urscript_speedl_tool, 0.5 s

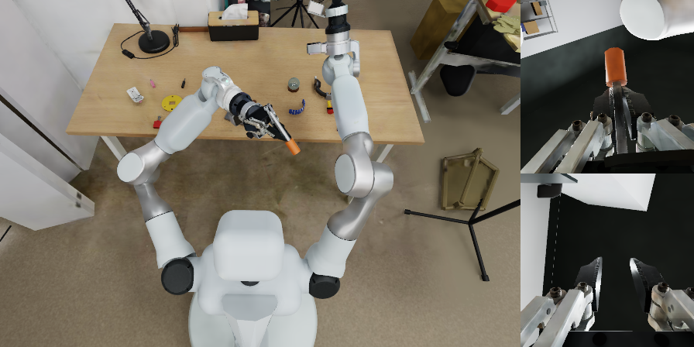R 188 330 810, -17 -86 49, -20 -45 -87, 30. L 67 542 393, 63 -21 -74, 75 -5 66, 8. Camera 877, 1 88 48, 100 -1 0

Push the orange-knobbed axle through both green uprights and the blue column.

speedl(in_tool([0.085, 0.108, -0.007, -0.51, 0.24, -0.46]), a=5) # right
rq_move(178) # right
speedl(in_tool([0.086, 0.077, -0.063, -0.39, 0.55, 0.28]), a=5) # left
rq_move(255) # left
